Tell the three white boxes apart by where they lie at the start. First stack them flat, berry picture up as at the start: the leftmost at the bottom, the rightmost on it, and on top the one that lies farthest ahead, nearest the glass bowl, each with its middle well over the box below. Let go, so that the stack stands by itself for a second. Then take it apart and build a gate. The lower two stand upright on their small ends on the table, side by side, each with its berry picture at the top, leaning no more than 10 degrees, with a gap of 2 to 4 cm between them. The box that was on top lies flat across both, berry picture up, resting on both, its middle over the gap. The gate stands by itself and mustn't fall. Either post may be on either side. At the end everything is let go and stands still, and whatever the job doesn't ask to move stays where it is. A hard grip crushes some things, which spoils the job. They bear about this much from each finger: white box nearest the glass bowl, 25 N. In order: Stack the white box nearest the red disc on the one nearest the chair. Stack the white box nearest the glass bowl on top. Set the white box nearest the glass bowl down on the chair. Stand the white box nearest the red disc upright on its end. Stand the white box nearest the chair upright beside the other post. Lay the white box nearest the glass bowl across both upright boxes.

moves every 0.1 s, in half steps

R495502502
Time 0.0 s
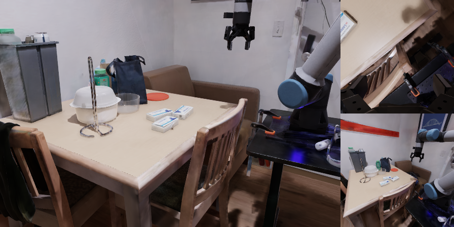C520 R579533558498600500594502534085

R483508508500506500500
R465516515500512500500
R447528523498520499500
R428540525498524499500
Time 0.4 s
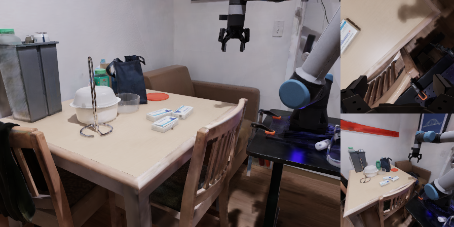C520 R571536561498600500597502526085

R414552528498528499500
R400564524498532499500
R391576520499536497500
R382590510499538497500
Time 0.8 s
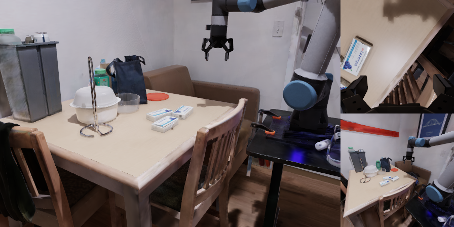C520 R555546565498600500600502508085

R380600500499538497500
R380610489498538499500
R384616480500538500500
R393620471501538498500
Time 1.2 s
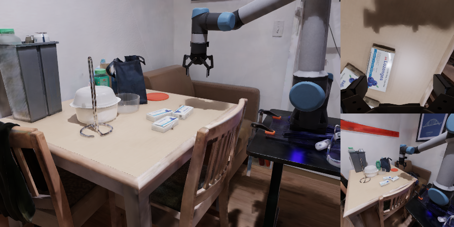C520 R533565564499600500599501484085

R405616463499536497500
R417610460499532497500
R431602459498528499500
R446588463501522498500
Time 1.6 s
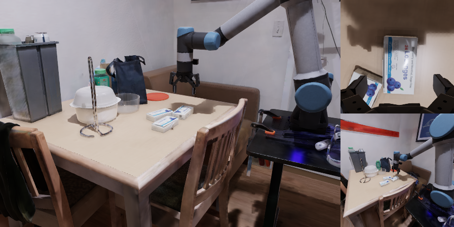C520 R517585558500600500593500463085

R463566471501516498500
R478542480501510498500
R491520490
R499508497
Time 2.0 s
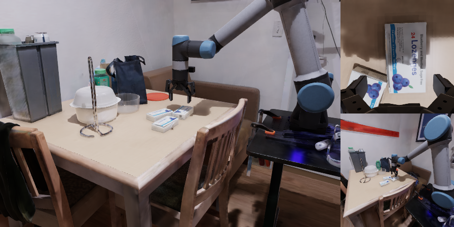C520 R512593554500600500590500456085

hold
R501504498
hold
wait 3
R507510503
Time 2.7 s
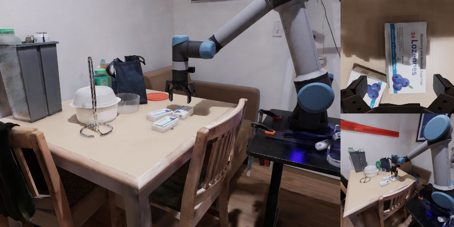C520 R512594554500600500590500456085

R512520507
R516528509
R516530509500498500500
R516530509
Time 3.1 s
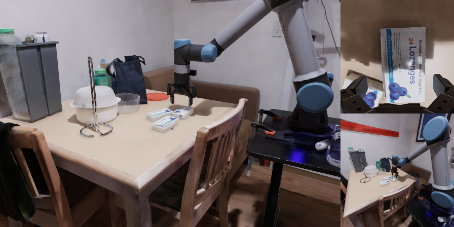C520 R514598555500600500590500456085

R517530512
R514524508
R511528505
R506530501
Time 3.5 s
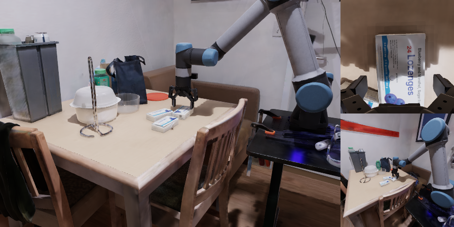C520 R516603556500600500590500457085

R504534502
R502528501
R503518499498500499473
R504508500498500499473
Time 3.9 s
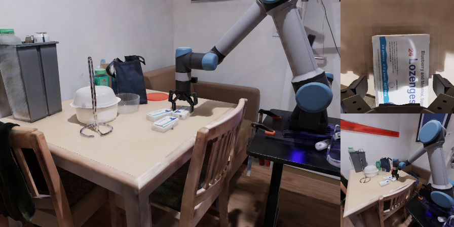C520 R516607557500600500590500457077

R504504500500500500474
R504502502500500500489
R504502500
R504502500
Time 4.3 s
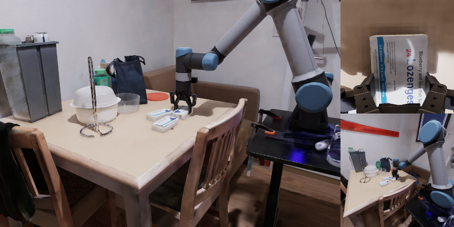C520 R516607557500600500590500457058

R503490499
R500476500
R500466500
R497462501
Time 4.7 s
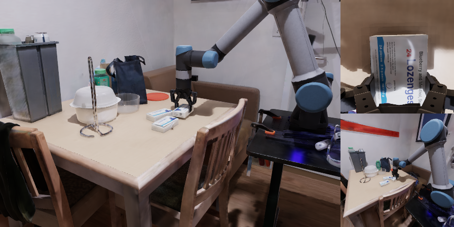C520 R516604556501600499590499457058

R497462501
R497460503
R497458503
R497466503
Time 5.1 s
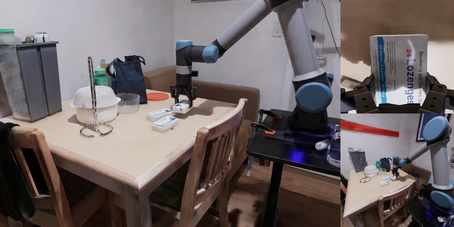C520 R517598556501600499590499457058

R497478503
R497490503
R495490502
R495490502
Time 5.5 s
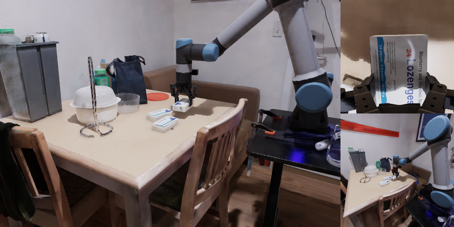C520 R516597556501600499590499457058

R497494501
hold
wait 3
R489500486
R460500447500506500500
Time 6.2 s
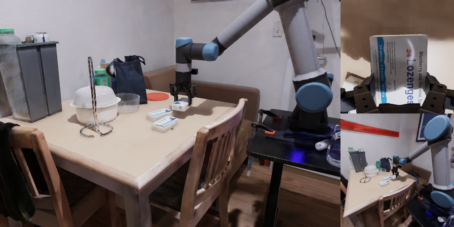C520 R515596555500600500590500456058

R426500396500512500500
R405504352501516498500
R405506332501516498500
R423510342501516498500
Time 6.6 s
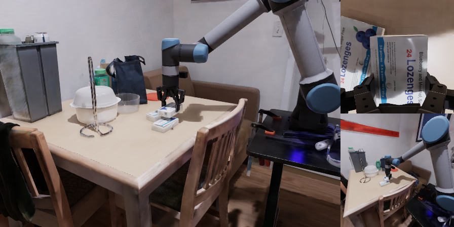C520 R499596529500600501586500448058

R452510385501512498500
R482510446
R497508486
R502508501
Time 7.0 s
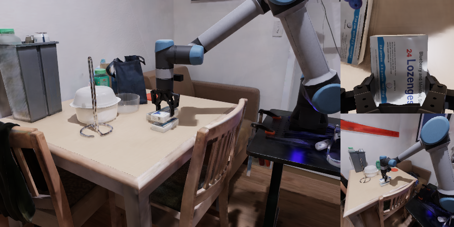C520 R494596519500600501583500445058

R501508498
R501508498
R500506500
hold
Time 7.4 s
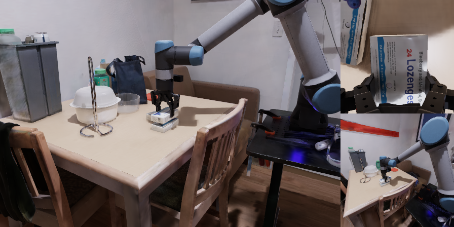C520 R494597519501600501583500445058

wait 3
R500508500
R500516500
R500516500
R502512501
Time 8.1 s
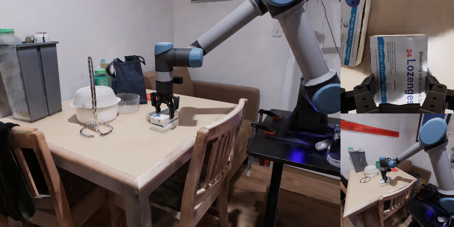C520 R494599519501600501583500445058

R503510499
R503510499
R503510499
R503506499497500501527
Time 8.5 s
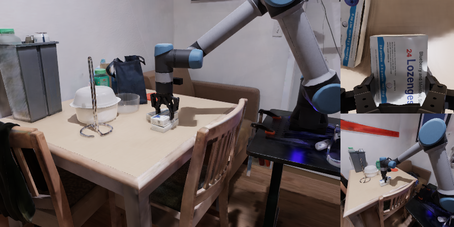C520 R494600519501600501583500445058

R503504499497500501527
R503502499500500500526
R503500499500500500514
R503488499
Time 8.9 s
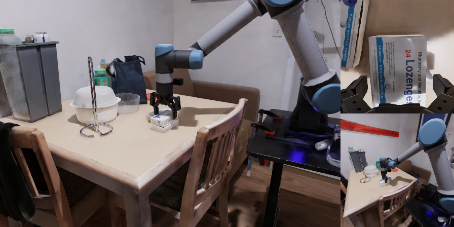C520 R494600519501600501583500445085

R500476500
R500466500
R497462501
R497460501
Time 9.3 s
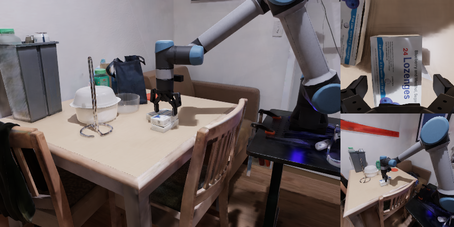C520 R495597519501600500583499445085

R497470501
R497482501
R497490501
R497490501
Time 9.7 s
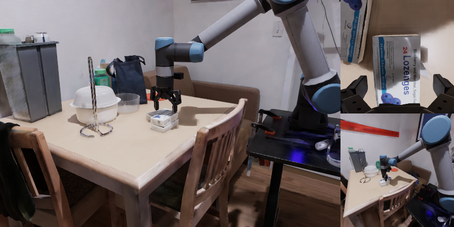C520 R495594519501600500583499445085

R497490501
R497494501
hold
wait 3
R490504568500514500500
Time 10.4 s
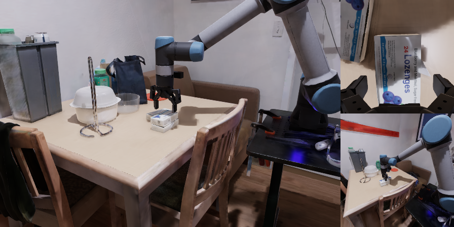C520 R494593520500600500583500444085

R482512693500544500500
R487516745500556500500
R498514660500538500500
R503510547500512500500
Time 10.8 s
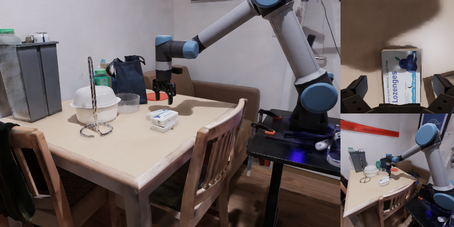C520 R492594552499600500566501425085

R502508496
R502508496
R502508496
R503508497
R503506499
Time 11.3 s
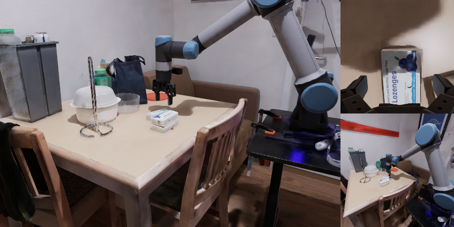C520 R492594552499600500566501425085

R501504498
hold
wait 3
R500514500
R500524500
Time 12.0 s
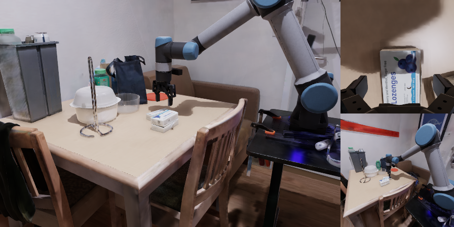C520 R492595552500600500566500425085

R500534500
R501534498
R501526498
R501524498
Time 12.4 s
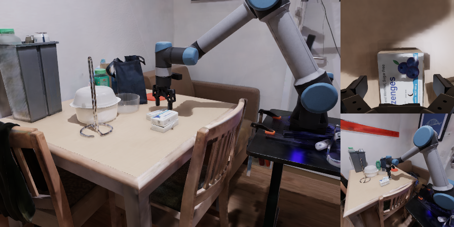C520 R492601552499600500566500425085

R501528498
R501536498
R503536497
R503526499
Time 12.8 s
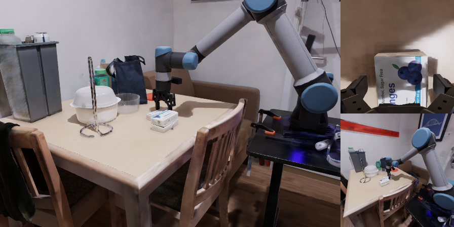C520 R492606552499600500566500425085

R503512499499500497475
R501504498499500497475
R501500498500500500476
R500502500500500500491
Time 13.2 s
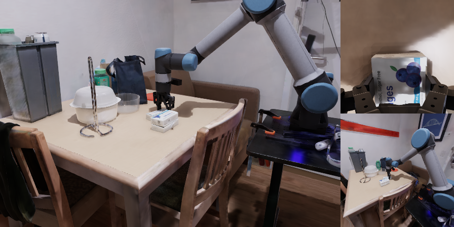C520 R492607551500600500566500425060

hold
hold
hold
hold
R500488500
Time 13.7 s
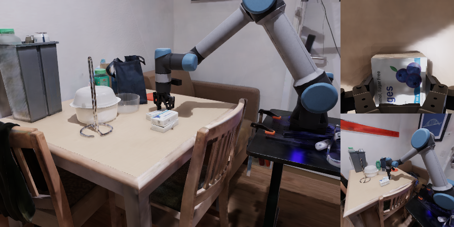C520 R492607551501600500566499425060

R500476500
R500464500
R497462501
R497460501
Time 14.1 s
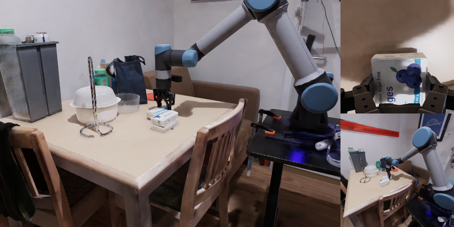C520 R493603551501600499566499425060

R497462501
R497460501
R497460503
R495458502
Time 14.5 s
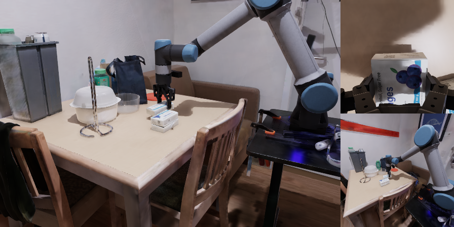C520 R493598551501600499566499425060

R496458500
R497458501
R497460501
R497472503
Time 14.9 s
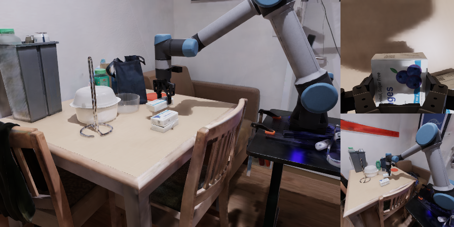C520 R493592551501600499566499425060

R497484503
R497490501
R497490501
R497492501
R497492501
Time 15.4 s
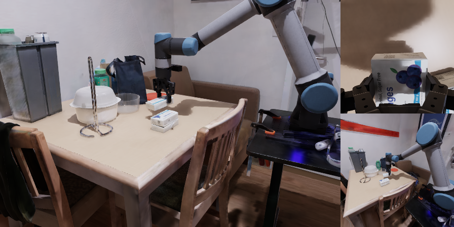C520 R493591551501600499566499425060

R497494501
R497496501
hold
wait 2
R508498442496484505500
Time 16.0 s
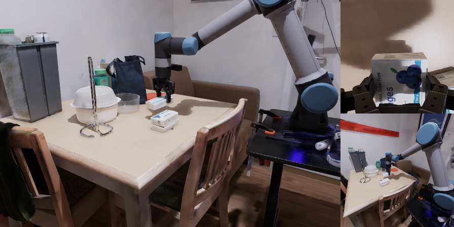C520 R492590550500600499567499426060

R527498337489456510500
R540496297485444513500
R529498369490464509500
R510500461497488503500
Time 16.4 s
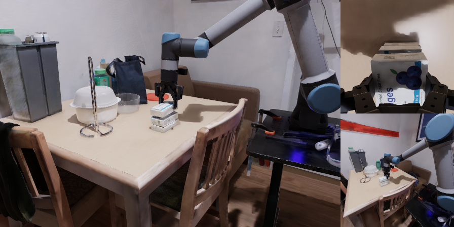C520 R497589524495600492583500445060

hold
R501504498
R501504498
R501504498
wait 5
R502512501494500504500
R500520500489500506500
R500520500491502507500
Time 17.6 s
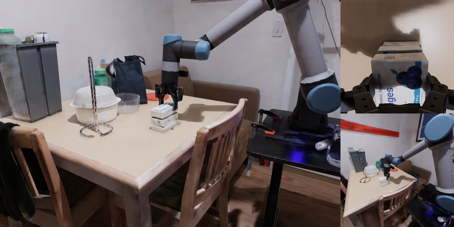C520 R497591524492599488583500445060

R500514500
R502508501
R501508503
R501504503501500498525
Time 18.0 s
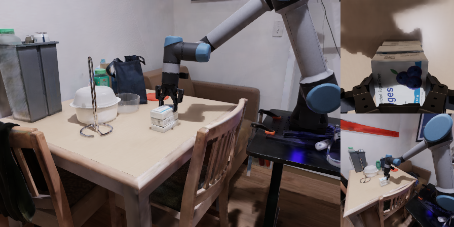C520 R497593524491599488583500444060

R501504503501500498525
R502500501500500500524
R501500503500500500513
R495492496503500497500
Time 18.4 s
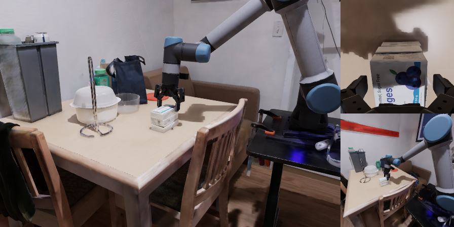C520 R497593524492599488583500444085

R491482490509500493500
R487476484512500492500
R487476484512500492500
R487476484512500492500
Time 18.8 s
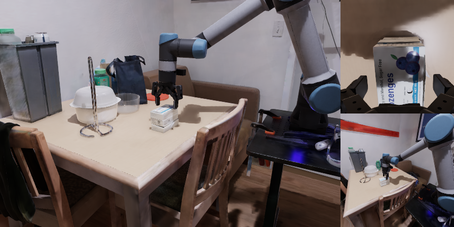C520 R495589521497600495583500444085

R488476482512500492500
R490482487509500493500
R493480495
R498478499
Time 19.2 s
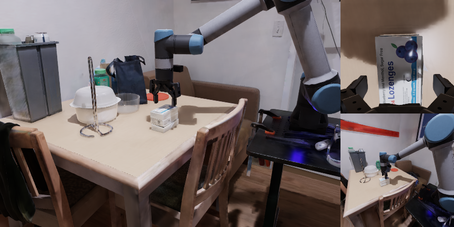C520 R494586519501600500583499444085

R498482499
R497488501
R497494501
R497494501
R497494501
R499494502
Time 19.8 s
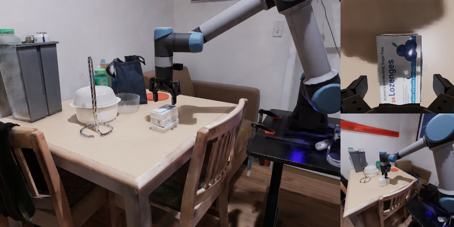C520 R494584519501600500583499444085

hold
hold
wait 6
R500514500
R500526500
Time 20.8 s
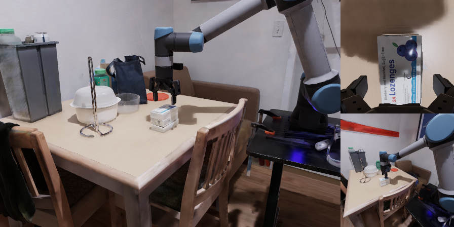C520 R494585519500600500583500444085

R501534498
R501534498
R501534498
R501534498
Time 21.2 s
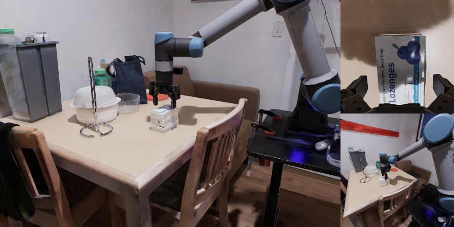C520 R494589519500600500583500444085

R501532498
R501528498
R503520499500502500476
R503512497500502500476
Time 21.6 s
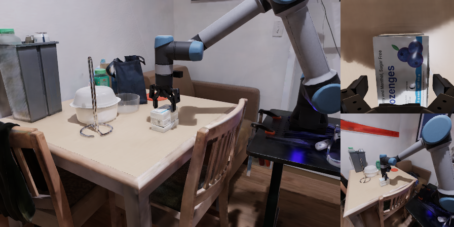C520 R494592519499600500583501444076

R503510497499502497476
R501506498499500497491
R501506498
R501506498
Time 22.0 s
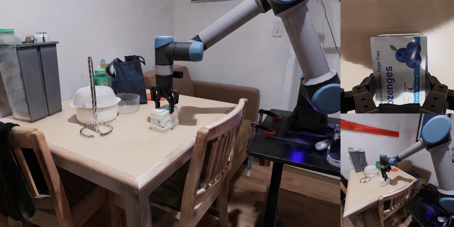C520 R494593519500600500583500444060

R501492498
R501480498
R501470498
R498466499
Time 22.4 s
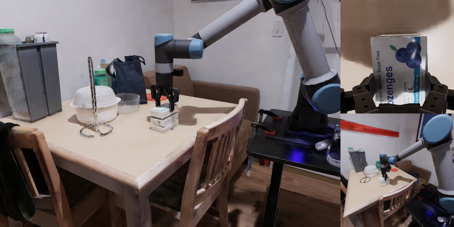C520 R494590519501600500583499444060

R498462499
R496468498
R496480498
R496490500
